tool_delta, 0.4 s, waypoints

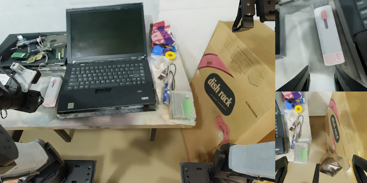R 275 244 349, -1 88 47, 100 1 -1, 98. L -354 505 320, 1 84 54, 98 11 -19, 39. Camera 570, 0 82 57, 100 0 0

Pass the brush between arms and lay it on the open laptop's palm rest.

R500500500 L518508501487515495525
